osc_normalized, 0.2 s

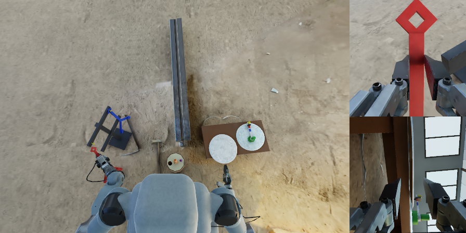R 207 -392 138, 100 5 5, -5 -6 100, 30. L 287 566 183, 60 68 -43, 67 -71 -20, 17. Camera 79 -26 1516, 36 1 -93, 0 -100 -1

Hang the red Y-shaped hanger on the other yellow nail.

[0.000, 0.000, 0.000, 0.000, 0.000, 0.000, 0.42, 0.043, -0.117, 0.165, 0.157, -0.193, 0.143, 1.00]
